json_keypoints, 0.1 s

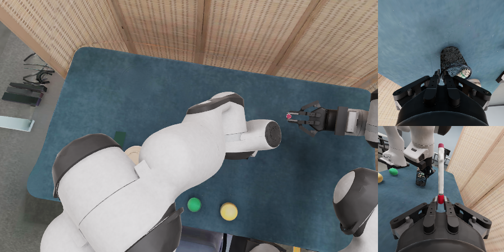R 525 -185 172, -6 93 -36, 93 19 33, 16. L 385 70 103, 6 43 -90, -98 17 2, 9. Camera 159 97 1021, 25 8 -96, 30 -96 0
{"right": {"points": [532.6, -296.6, 215.2, 508.5, -188.4, 166.1, 541.5, -181.6, 177.7]}, "left": {"points": [377.9, 18.0, 211.2, 370.5, 72.7, 103.7, 398.7, 67.7, 103.0]}}

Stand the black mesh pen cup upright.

{"right": {"points": [532.7, -296.4, 215.3, 515.9, -186.6, 168.7, 534.4, -182.8, 175.3]}, "left": {"points": [390.7, 15.2, 198.3, 390.0, 73.5, 92.9, 409.8, 70.2, 92.9]}}
